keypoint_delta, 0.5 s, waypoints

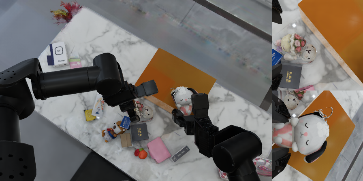R 194 949 202, -9 82 56, 99 1 15, 49. L -11 1008 232, 20 98 6, 30 0 -95, 82. Camera 1122, 0 96 28, 100 0 0

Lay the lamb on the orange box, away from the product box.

R505495545541518491526521447 L500500500500500500500500500
